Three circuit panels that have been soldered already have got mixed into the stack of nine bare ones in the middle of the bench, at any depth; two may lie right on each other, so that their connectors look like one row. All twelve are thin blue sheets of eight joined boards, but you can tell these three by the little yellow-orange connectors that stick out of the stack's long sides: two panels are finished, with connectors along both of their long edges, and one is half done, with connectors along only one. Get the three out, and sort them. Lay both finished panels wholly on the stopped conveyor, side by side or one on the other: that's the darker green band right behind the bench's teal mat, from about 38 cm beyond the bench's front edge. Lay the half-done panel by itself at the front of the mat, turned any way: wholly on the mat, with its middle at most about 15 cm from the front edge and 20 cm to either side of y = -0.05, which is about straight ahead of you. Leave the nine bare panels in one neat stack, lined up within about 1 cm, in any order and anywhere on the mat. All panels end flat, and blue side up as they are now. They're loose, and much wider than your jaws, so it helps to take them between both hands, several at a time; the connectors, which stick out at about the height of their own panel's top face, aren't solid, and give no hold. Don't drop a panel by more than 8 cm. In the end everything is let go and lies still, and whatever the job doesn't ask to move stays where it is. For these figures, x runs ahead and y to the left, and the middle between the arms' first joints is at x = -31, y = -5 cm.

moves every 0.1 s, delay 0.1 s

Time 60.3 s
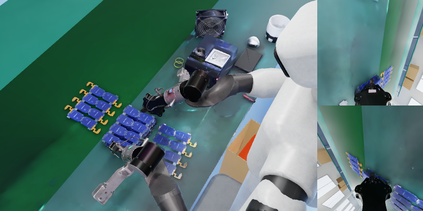C555 R484757427436575517564565460000e604716427 L461757385453575547432436535000e527717283

R502502504 L496500496
R501501503 L498500497
R501501503 L499500498
R501500502
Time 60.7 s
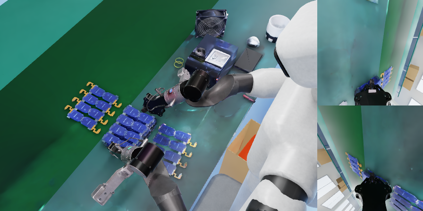C555 R485757427436575517565565459000e605716427 L460757384453575546432436535000e527717283

hold
hold
hold
R508499500 L504500493
R515498499 L508500486
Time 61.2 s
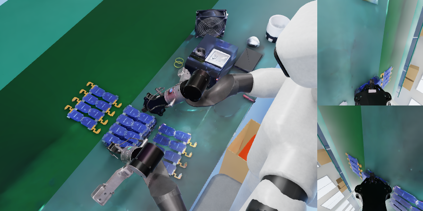C555 R485757428436575518564565459000e606716427 L460757383453575546432436535000e528717282

R524500492 L518501481499499500500
R529501485500499500500 L526501480
R525502485 L525501485
R523503486500498499500 L527502486500498500500
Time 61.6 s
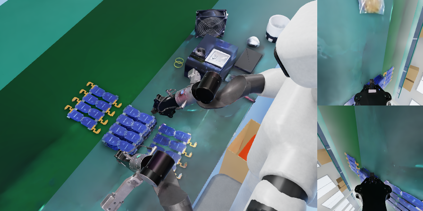C555 R494757425436575518565565460000e614716428 L468757376452575545432436535000e533716275

R525502485500497500500 L531501486501497500500e527499485
R527503483499496500500 L537504487500498499500
R526505485499496499500 L534505489500497499500
R523505488500497500500e524498493 L532505493
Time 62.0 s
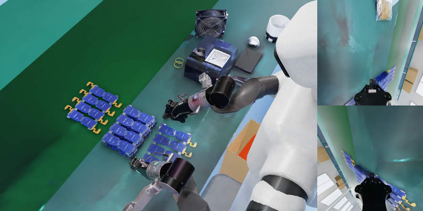C555 R504757420435575515566565462000e623715428 L479757370449575543431435532000e542715269

R519504490e521498492 L527504495500499499500
R513504493499499499500 L517503498
R510504495 L514503500501499499500e514500499
R509504495500499500500 L513504499e515500499
